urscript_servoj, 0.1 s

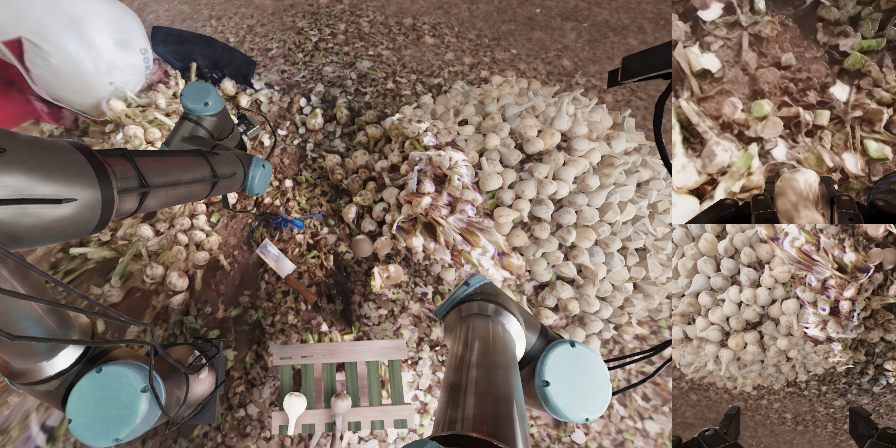R joints 44 -127 110 -95 -70 -42, 376 -413 565, 49 0 -87, 0 100 0, 88. L joints 66 -61 117 -146 -90 -152, 536 252 92, 0 0 -100, -79 -61 0, 40. Camera 82 -5 893, 33 0 -94, -5 -100 -2
servoj([0.7736, -2.2113, 1.9253, -1.6622, -1.2139, -0.7307]) # right
rq_move(0) # right
servoj([1.1471, -1.0616, 2.0385, -2.5509, -1.5683, -2.6531]) # left
rq_move(140) # left

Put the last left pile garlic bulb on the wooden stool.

servoj([0.9866, -1.1667, 2.1032, -2.5101, -1.5685, -2.6031]) # left
rq_move(255) # left
